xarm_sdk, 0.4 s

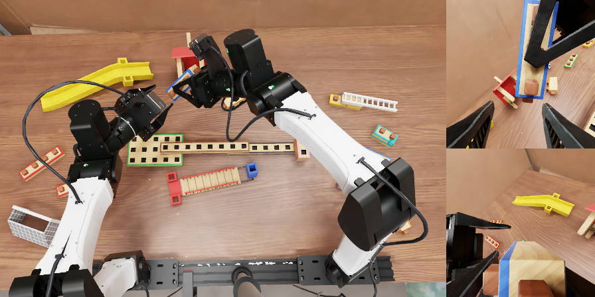R 399 114 264, 28 85 -46, 74 -49 -46, 43. L 382 172 236, 76 -59 -27, -64 -66 -39, 53. Camera 27 32 872, 34 0 -94, -2 -100 -1
right.set_servo_cartesian([399.0, 113.6, 263.9, -134.8, -49.7, 18.9])
right.set_gripper_position(403)
left.set_servo_cartesian([381.5, 172.3, 235.6, -124.5, -61.6, -96.5])
left.set_gripper_position(499)

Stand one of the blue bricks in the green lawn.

right.set_servo_cartesian([393.9, 118.3, 261.6, -137.9, -50.0, 23.1])
right.set_gripper_position(0)
left.set_servo_cartesian([347.5, 288.4, 232.1, -139.3, -59.6, -55.1])
left.set_gripper_position(501)
